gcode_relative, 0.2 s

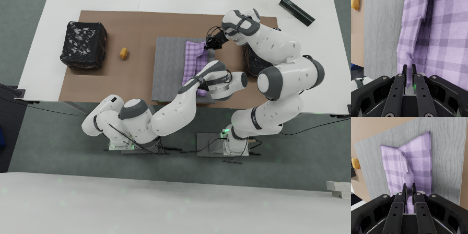R 514 -156 144, 0 60 -80, -10 -79 -60, 12. L 230 -86 141, 23 58 -78, 7 -81 -58, 11. Camera -221 8 1101, 25 1 -97, 5 -100 0

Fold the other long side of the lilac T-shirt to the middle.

T1 G91 G1 X0.0 Y-0.2 Z0.4 A0.0 B0.0 C-0.1 S0.0
T2 G91 G1 X0.3 Y-0.9 Z0.7 A0.2 B0.2 C-0.2 S0.0
